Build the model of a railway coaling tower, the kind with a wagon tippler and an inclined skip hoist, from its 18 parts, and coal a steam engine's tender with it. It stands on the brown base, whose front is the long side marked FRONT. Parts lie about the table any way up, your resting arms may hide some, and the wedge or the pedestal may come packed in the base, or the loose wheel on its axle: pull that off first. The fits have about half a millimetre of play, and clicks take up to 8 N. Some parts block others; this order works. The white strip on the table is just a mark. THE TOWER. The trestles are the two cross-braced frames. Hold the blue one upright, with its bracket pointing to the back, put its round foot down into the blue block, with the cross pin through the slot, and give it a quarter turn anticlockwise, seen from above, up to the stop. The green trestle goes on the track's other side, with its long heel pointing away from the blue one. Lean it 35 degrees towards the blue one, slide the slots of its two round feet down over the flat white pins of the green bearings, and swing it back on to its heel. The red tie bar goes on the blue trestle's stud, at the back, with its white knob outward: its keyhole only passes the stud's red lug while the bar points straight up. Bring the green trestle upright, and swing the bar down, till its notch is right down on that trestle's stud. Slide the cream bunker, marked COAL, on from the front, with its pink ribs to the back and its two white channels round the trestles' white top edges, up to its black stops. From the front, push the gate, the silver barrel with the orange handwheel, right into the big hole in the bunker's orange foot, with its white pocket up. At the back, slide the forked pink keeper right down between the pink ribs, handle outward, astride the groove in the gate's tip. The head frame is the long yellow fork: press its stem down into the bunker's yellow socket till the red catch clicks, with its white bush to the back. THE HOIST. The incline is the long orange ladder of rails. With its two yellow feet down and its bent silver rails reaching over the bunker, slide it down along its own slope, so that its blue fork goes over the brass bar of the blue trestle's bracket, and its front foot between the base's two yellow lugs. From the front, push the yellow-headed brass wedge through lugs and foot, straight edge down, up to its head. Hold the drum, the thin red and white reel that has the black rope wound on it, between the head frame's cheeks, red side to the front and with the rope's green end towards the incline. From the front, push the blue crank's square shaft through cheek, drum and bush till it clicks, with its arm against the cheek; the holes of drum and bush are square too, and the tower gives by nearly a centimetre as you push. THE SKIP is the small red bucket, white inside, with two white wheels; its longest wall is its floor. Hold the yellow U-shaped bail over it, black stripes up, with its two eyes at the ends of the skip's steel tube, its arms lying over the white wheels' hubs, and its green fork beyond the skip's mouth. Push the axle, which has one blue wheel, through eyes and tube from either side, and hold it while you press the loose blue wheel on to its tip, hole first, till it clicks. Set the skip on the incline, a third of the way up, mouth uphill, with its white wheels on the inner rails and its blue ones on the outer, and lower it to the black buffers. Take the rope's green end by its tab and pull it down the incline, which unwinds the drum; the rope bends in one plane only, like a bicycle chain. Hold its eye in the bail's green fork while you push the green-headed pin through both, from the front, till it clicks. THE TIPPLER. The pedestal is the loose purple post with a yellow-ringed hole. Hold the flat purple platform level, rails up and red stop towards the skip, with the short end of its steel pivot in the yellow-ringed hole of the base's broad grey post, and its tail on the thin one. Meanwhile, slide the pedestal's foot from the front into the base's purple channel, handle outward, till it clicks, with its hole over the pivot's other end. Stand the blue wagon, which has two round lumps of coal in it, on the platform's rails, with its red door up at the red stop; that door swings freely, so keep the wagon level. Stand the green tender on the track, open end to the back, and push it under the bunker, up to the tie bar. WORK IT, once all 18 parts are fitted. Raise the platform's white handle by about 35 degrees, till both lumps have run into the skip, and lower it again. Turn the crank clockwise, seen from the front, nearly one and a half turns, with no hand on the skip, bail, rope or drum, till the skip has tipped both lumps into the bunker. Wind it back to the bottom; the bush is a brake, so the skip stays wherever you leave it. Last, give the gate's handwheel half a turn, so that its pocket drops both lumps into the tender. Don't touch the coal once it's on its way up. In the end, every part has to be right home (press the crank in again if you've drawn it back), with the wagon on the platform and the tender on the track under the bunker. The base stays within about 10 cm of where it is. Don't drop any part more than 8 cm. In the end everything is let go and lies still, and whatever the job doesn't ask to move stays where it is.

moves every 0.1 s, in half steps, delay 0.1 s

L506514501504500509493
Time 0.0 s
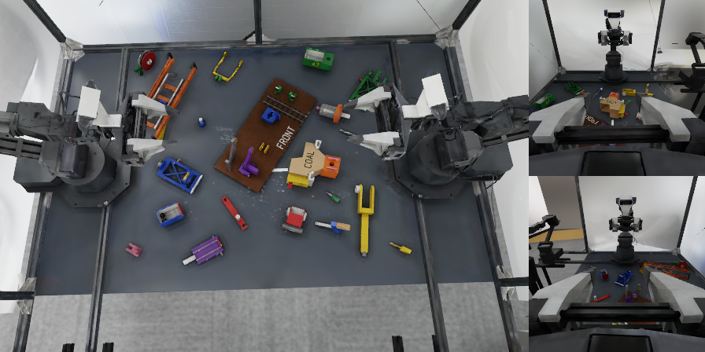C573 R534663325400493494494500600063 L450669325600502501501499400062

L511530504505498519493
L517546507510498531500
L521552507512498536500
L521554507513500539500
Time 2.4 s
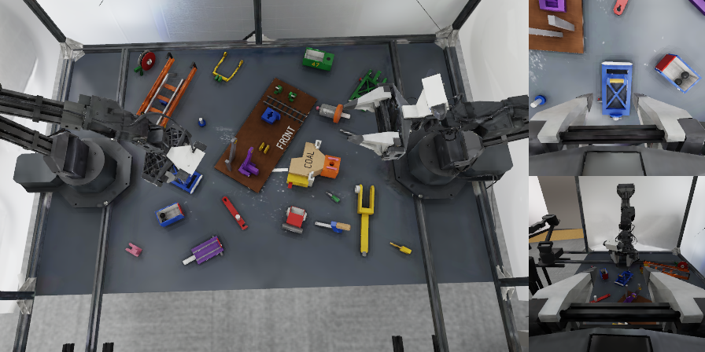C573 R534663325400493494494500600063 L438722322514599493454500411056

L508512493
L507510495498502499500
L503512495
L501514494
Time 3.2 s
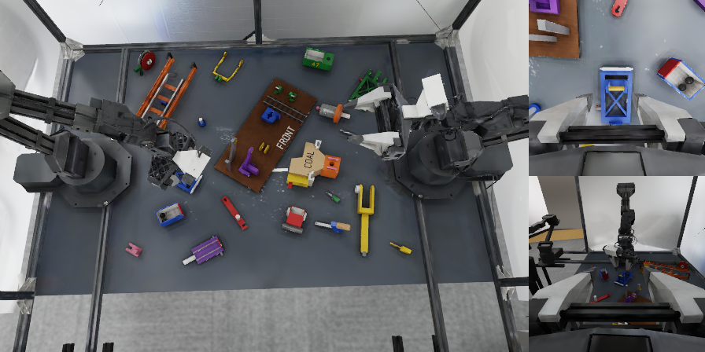C573 R534663325400493494494500600063 L440726321514599492454500411056

L497500496
L497500496
L497500496
hold
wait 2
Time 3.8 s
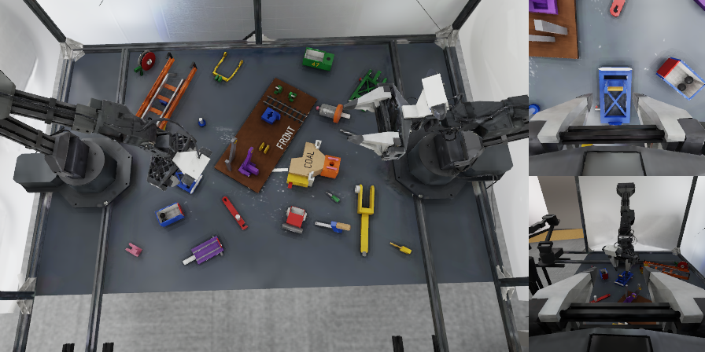C573 R534663325400493494494500600063 L439727321514599492453500412056

hold
L501510498
L502520497
L502530497499502502500
L504532497
L504530497
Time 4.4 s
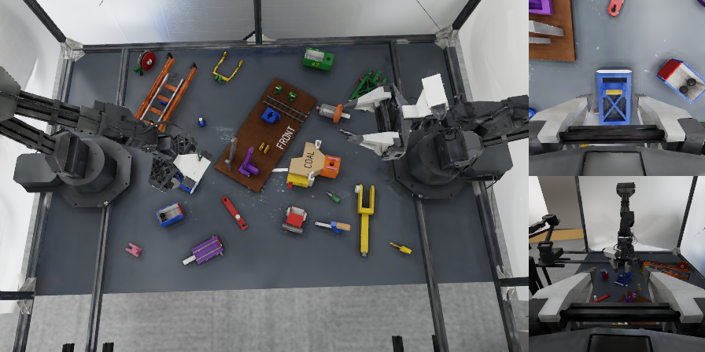C573 R534663325400493494494500600063 L440730320514599492452499412056

L501524498
L501520498
L500518500
L503518499
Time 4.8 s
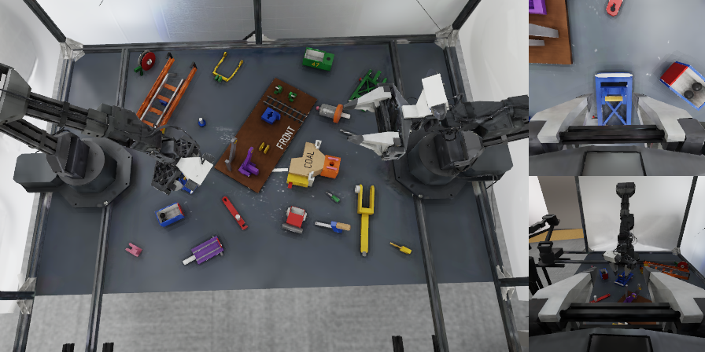C573 R534663325400493494494500600063 L440734320514599492452499412056

L501518498
L501518498
L500512500
L499508502
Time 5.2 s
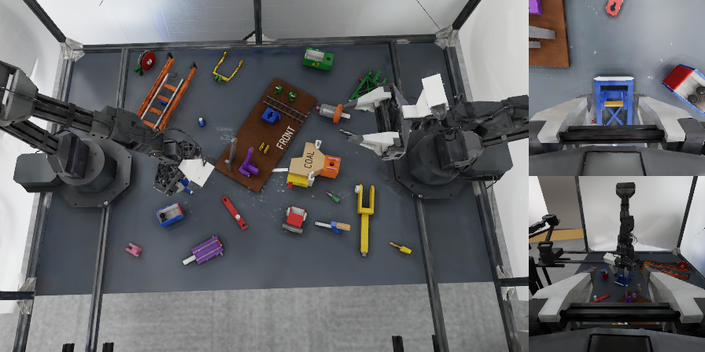C573 R534663325400493494494500600063 L441736320514599492452499412056

L497504501
hold
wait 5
L500500500500500500460
L499500502500500500460
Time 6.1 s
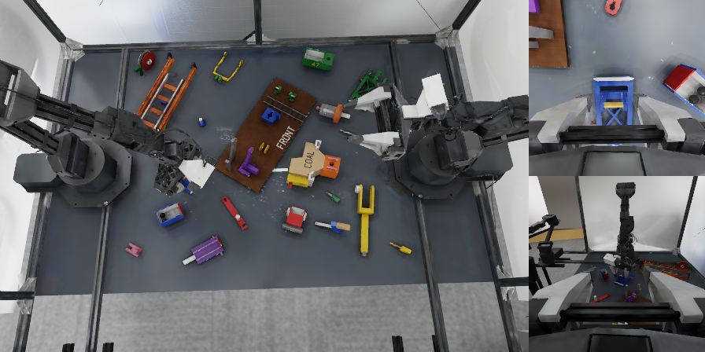C573 R534663325400493494494500600063 L440737320513599492452499412042

L502500501500500500460
L500500500500500500467
L500500500500500500467
L500500500500500500467
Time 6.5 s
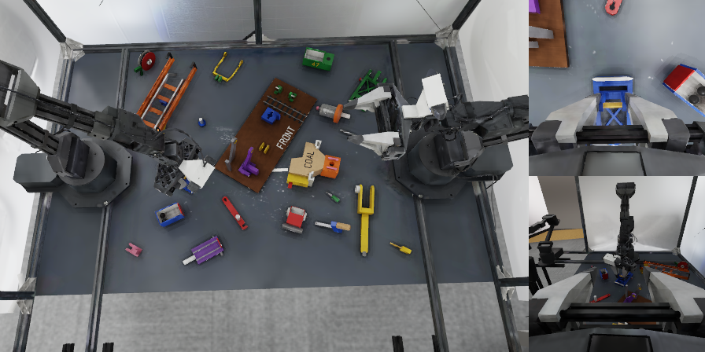C573 R534663325400493494494500600063 L440737320513599492452499412034

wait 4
L500478500
L500454500
L530426500499494486490
L563408503498486471490
L582406505496482461490
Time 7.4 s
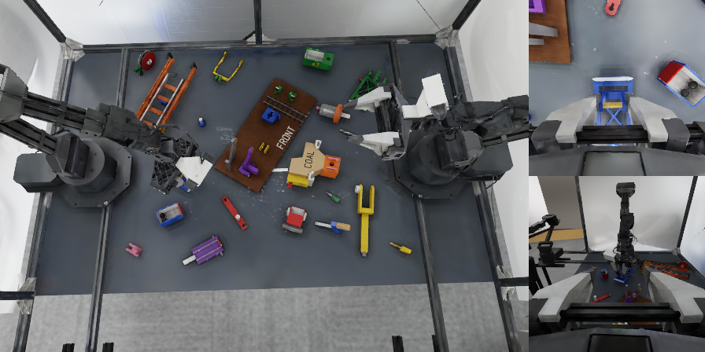C573 R534663325400493494494500600063 L442728319517598491454500411034

L588406506497480457490
L586404509495478456490
L584398510493478455490
L580392513491478454490
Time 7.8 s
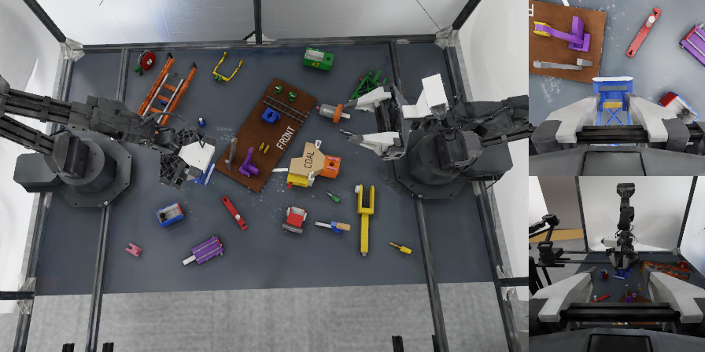C573 R534663325400493494494500600063 L455715320540592492466507406034

L577386513492478452490
L571380512491480451490
L566376514490480453490
L560368515490480453490
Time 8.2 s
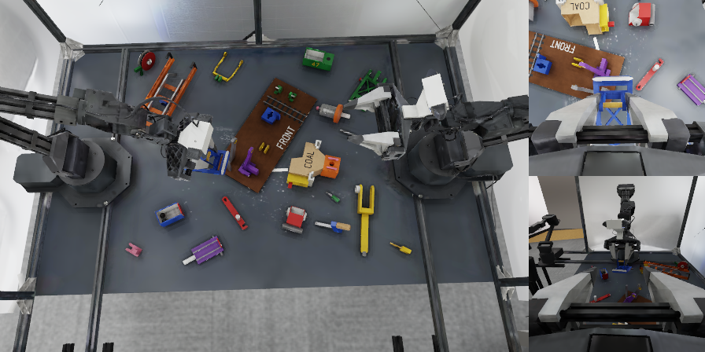C573 R534663325400493494494500600063 L465699321561579494479508402034

L555364517488480452490
L546360516488482452490
L540356518488484452490
L532352516486484451490
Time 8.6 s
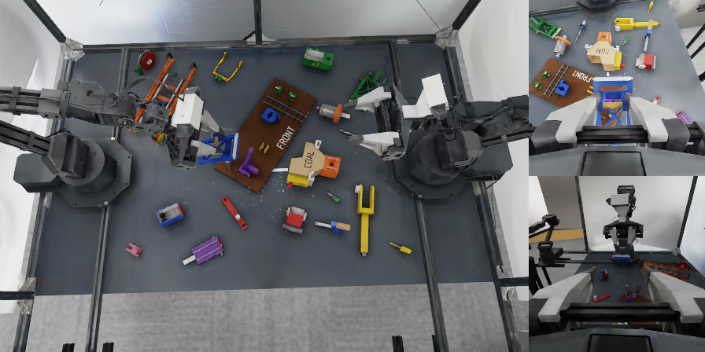C573 R534663325400493494494500600063 L472680323579562496491504400034

L525348516486484451490
L517364514488488456490
L511378513489490462490
L508418511494492474490
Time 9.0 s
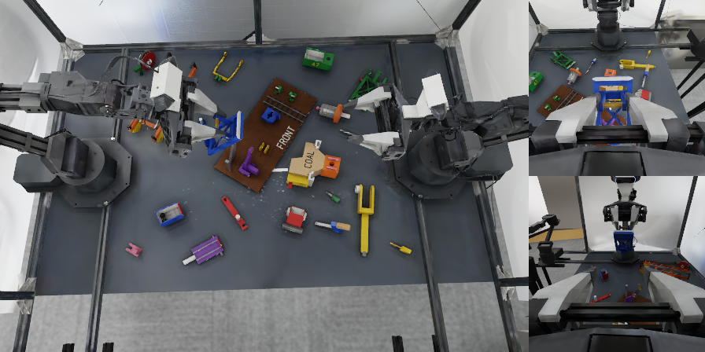C573 R534663325400493494494500600063 L475661325590543498499497400034

L504444509498496483490
L503462506501498489490
L503466506500498491490
L506466506500498491490
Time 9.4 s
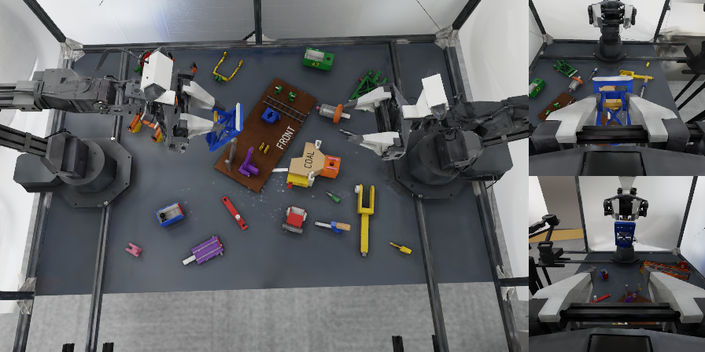C573 R534663325400493494494500600063 L475658325592540498500496400034

L506466506500498491490
L503476506499498493490
L501484503
L499492502
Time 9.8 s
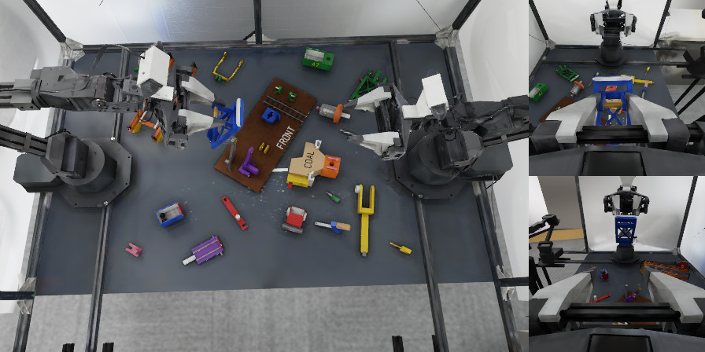C573 R534663325400493494494500600063 L476655326593537499501496400034

hold
hold
hold
R489496496507498495474
